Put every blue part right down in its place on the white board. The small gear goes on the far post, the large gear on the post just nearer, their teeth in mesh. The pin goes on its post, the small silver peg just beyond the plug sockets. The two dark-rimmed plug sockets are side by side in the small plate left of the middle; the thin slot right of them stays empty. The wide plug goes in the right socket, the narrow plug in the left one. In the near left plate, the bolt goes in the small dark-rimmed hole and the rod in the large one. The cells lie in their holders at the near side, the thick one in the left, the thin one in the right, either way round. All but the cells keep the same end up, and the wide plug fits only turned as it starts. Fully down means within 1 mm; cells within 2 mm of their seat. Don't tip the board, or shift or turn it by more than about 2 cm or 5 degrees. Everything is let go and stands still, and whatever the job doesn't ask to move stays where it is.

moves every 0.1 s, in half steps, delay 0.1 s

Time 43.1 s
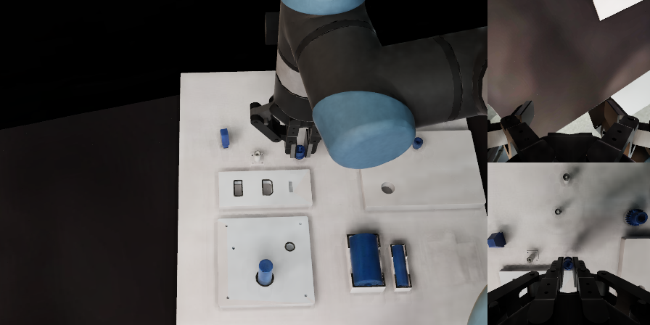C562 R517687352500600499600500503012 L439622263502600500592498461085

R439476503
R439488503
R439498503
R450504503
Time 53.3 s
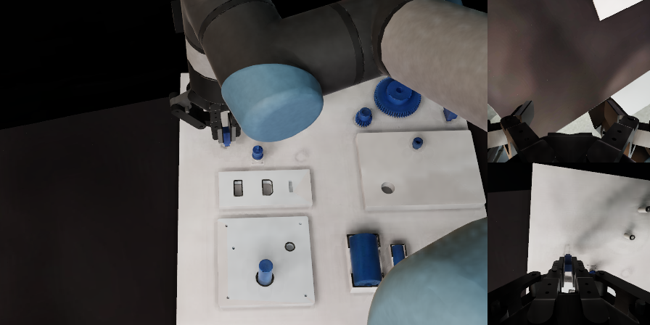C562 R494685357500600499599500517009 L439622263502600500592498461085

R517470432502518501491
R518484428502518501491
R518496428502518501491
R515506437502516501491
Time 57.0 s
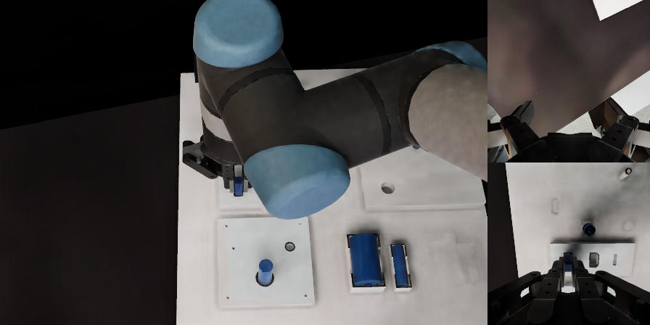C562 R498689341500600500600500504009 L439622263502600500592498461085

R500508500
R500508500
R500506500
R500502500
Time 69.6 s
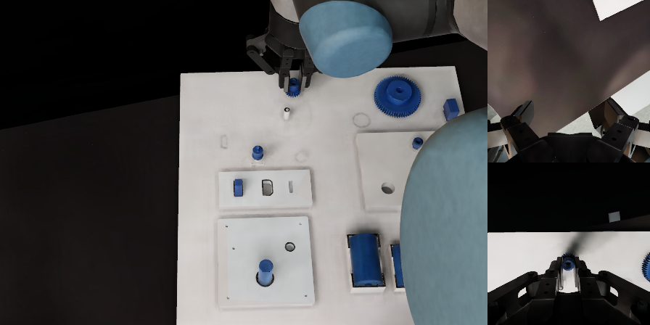C562 R516689378500600500600500504014 L439622263502600500592498461085

R500508500
R500504500
hold
hold
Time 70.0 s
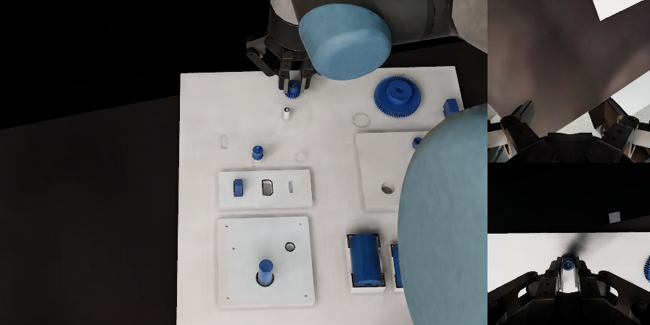C562 R516690378500600500600500504014 L439622263502600500592498461085

hold
hold
R500500500500500500514
R500498500500500500510
R500498500500500500510
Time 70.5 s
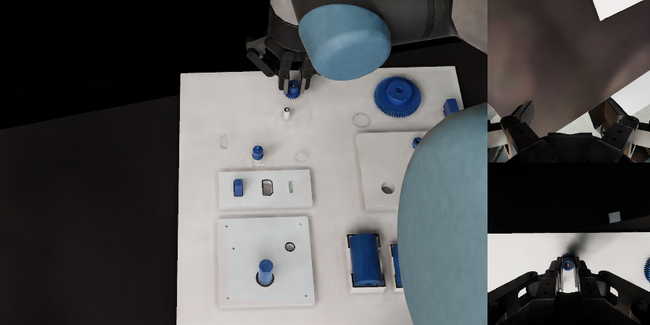C562 R516690378500600500600500504014 L439622263502600500592498461085

R500498500500500500510
R500492500500500500506
R500488500
R500478500
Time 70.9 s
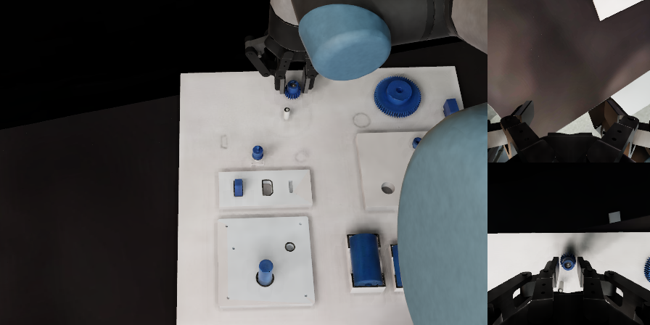C562 R516690378500600500600500504024 L439622263502600500592498461085

R500468500
R506462502
R509458503
R533464504502500501507
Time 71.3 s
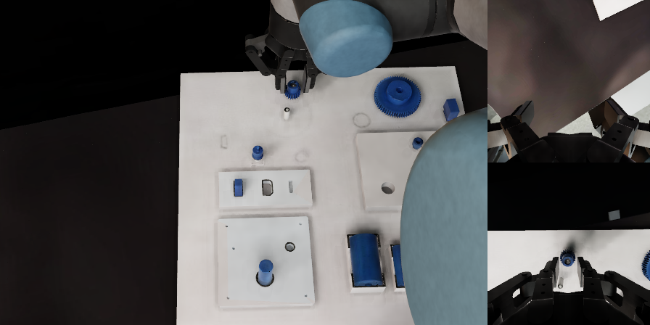C562 R516688378500600499600500504024 L439622263502600500592498461085

R554472503502500501507
R587478502502500501515
R611484498502500501515
R631490497502500501517
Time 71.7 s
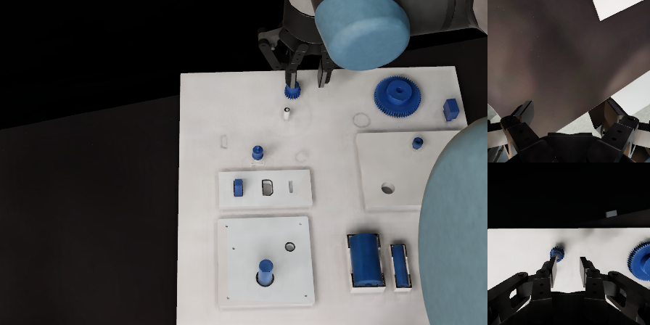C562 R522685378500600499600500504031 L439622263502600500592498461085

R644492495503500499516
R643498495503500499510
R638502495503500499508
R617504496
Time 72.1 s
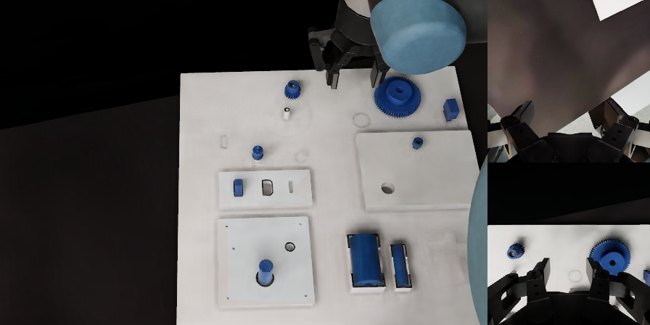C562 R538685377500600499600500504046 L439622263502600500592498461085

R595504497
R566502499
R542498501
R525496503
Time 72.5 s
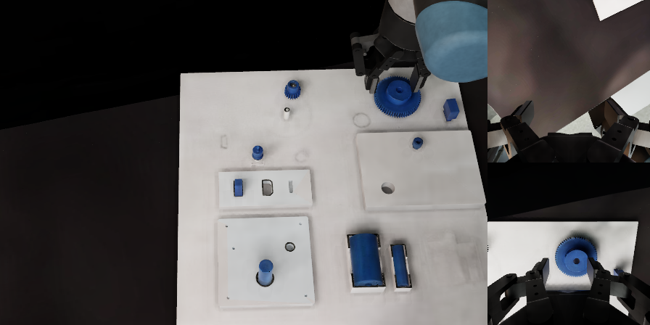C562 R549687376500600499600500504047 L439622263502600500592498461085

R514494503
R508494503
R505492504
R505494504
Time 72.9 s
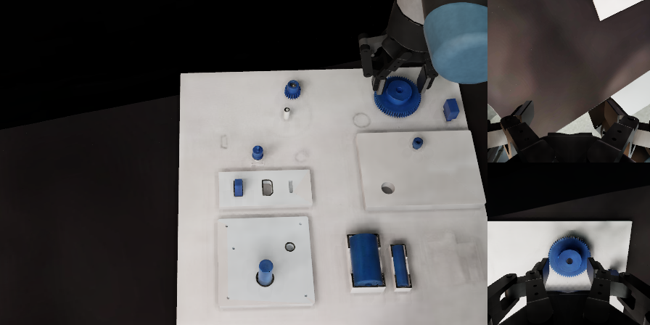C562 R551687376500600500600500504047 L439622263502600500592498461085

R503494503
R502496501
hold
hold
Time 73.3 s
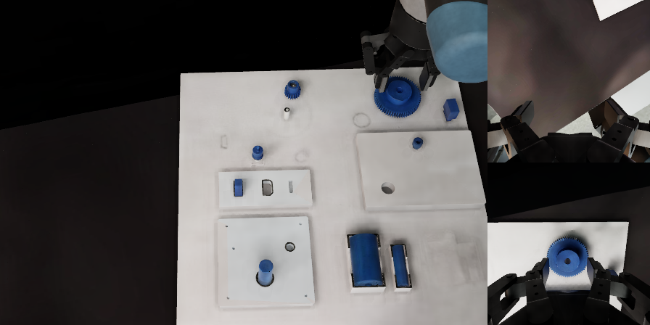C562 R552686376500600500600500504047 L439622263502600500592498461085

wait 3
R498506499
R498510499
R498518499
R498524499
R498528499
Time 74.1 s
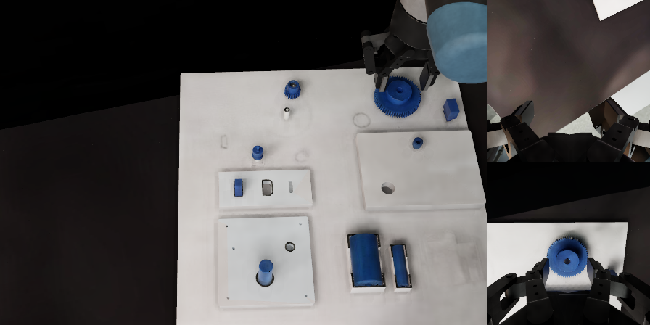C562 R552686377500600501600500504047 L439622263502600500592498461085

R498528499
R499524497
R499520497
R499516497
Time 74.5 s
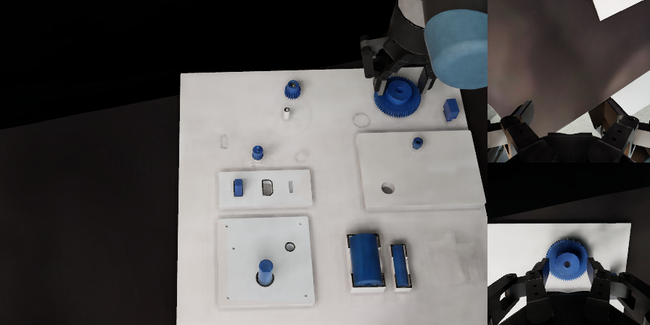C562 R552688377500600501600500504047 L439622263502600500592498461085

R499512497
R499510497
R498508499
R498506499497500501460
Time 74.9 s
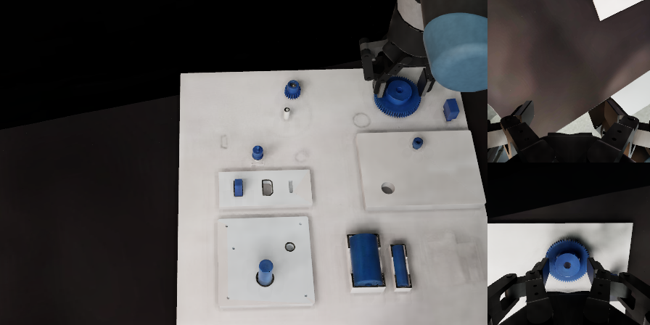C562 R552689376500600501600500504047 L439622263502600500592498461085

R498504499497502501460
R498500499499502502460
hold
R499496502500500500465
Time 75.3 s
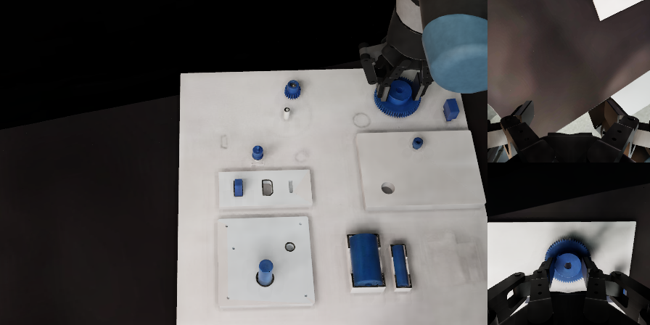C562 R551691376500600500600500504033 L439622263502600500592498461085

R502492501500500500469
R501492503500500500469
R501492503500500500469
R501492503
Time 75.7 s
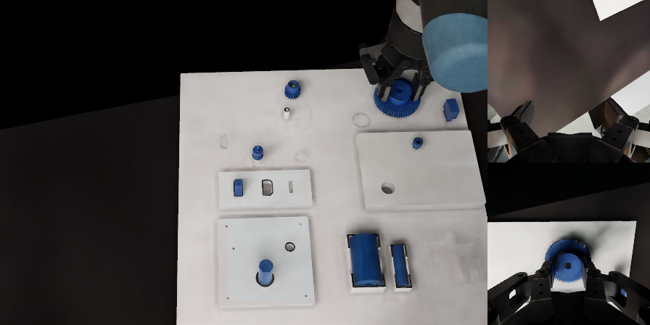C562 R551691376500600499600500504031 L439622263502600500592498461085

R501492503
R501494503
R501494503
R501494503
R501494503
R501494503
R501494503
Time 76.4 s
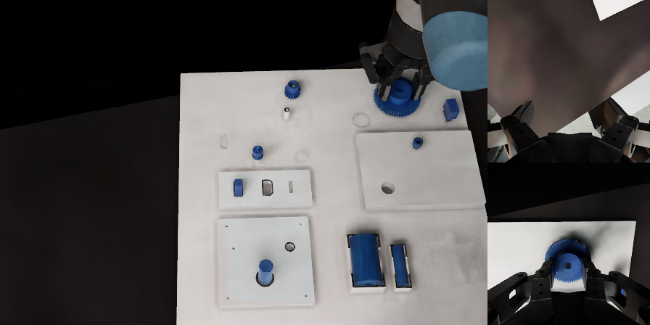C562 R551690376500600499600500504031 L439622263502600500592498461085

hold
hold
hold
hold
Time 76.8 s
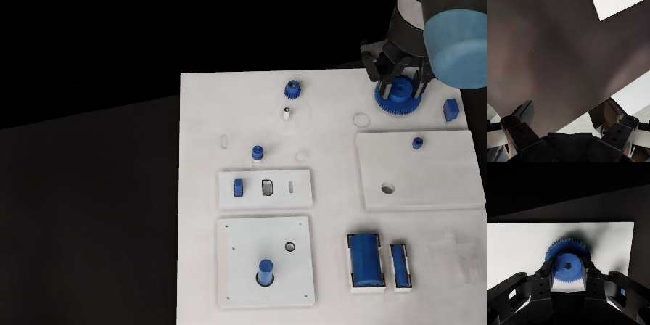C562 R552689376500600499600500504031 L439622263502600500592498461085

R499496497
R499492497
R498482499
R498472499
R486462497
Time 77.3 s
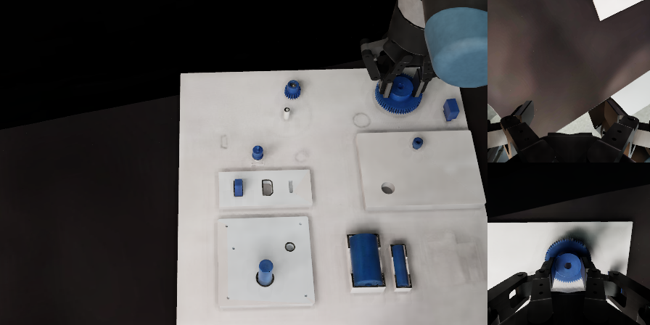C562 R552688376500600500600500504031 L439622263502600500592498461085

R472456494
R443456488
R419458483
R391470477
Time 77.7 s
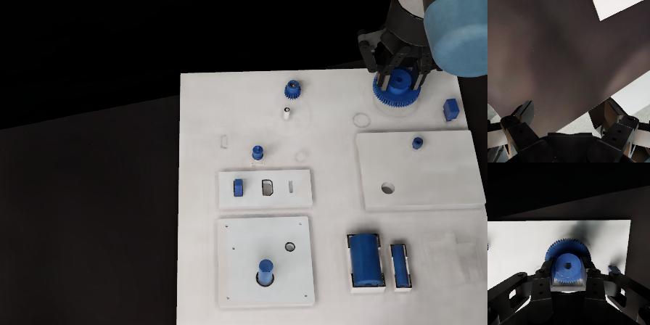C562 R549683376500600499600500503031 L439622263502600500592498461085

R373478475
R359492472
R353500470
R358510469
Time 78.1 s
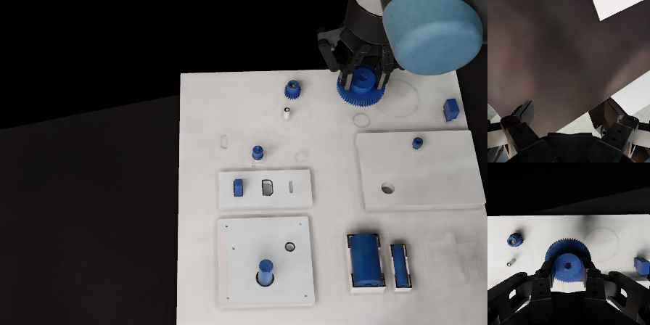C562 R535680373500600500600500503031 L439622263502600500592498461085

R366518470
R390522475
R409522480
R439520486
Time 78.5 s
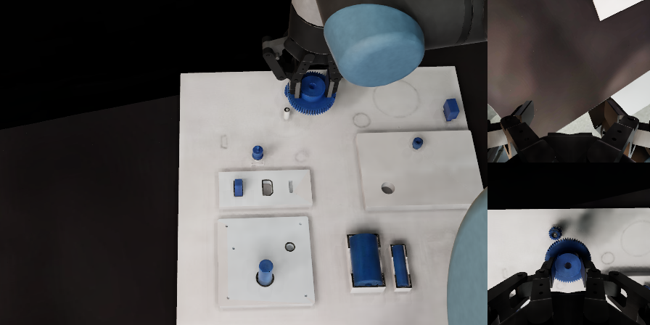C562 R520681370500600500600500503031 L439622263502600500592498461085

R461516490
R477512494
R487512495
R491510497
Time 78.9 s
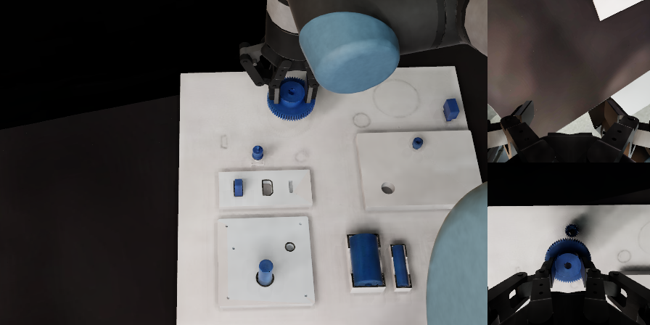C562 R515682369500600500600500503031 L439622263502600500592498461085

R492510497
R494508498
R496506499
R498504499
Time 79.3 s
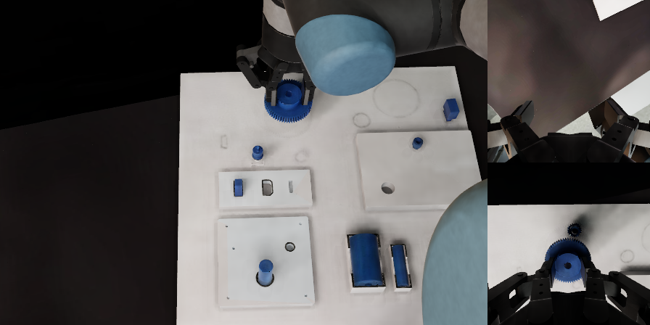C562 R514682369500600500600500504031 L439622263502600500592498461085

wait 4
R502502501
R503510499
R503514497
R503514497
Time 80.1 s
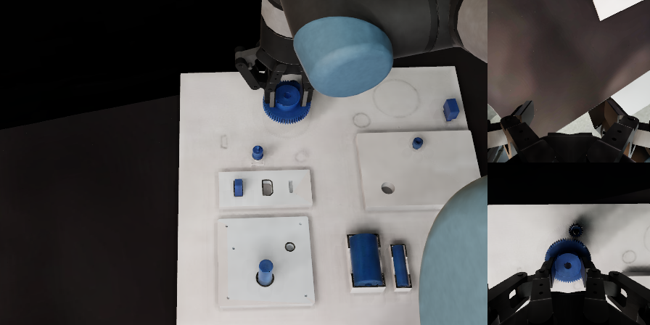C562 R513683369500600500600500504031 L439622263502600500592498461085

R504512495
R504510495
R504506495
R504506495
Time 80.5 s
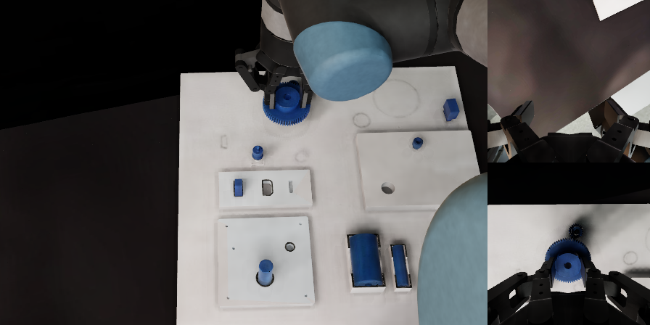C562 R513684369500600500600500504031 L439622263502600500592498461085

R503504497
R503504497
R503504499
hold
hold
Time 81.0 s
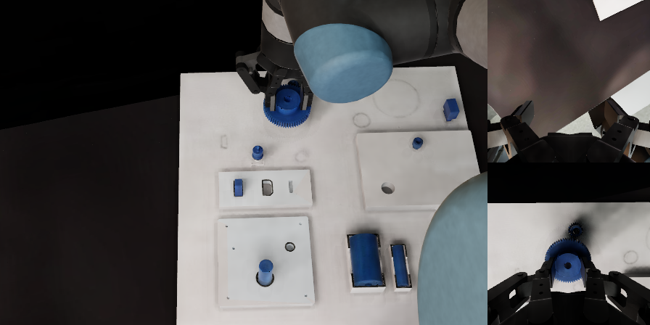C562 R514685368500600500600500504031 L439622263502600500592498461085

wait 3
R500500500
R500502500
hold
hold
R500504500
R500504500
R498504499
R500504500
hold
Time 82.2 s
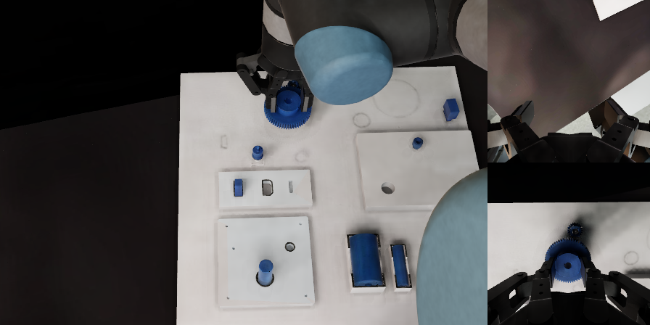C562 R514686368500600500600500504031 L439622263502600500592498461085

R500504500
hold
R499504502
hold
R499504502
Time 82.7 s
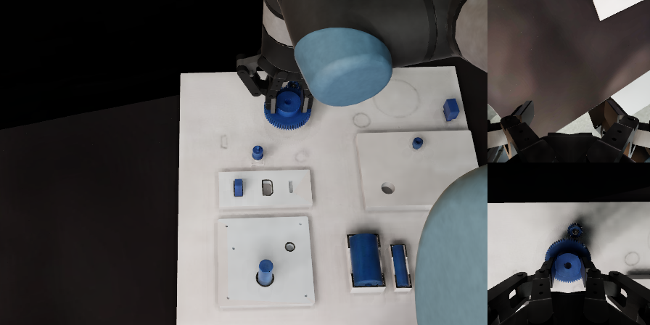C562 R514686368500600499600500504031 L439622263502600500592498461085

R500504500
R500504500
R500506500
R500508500
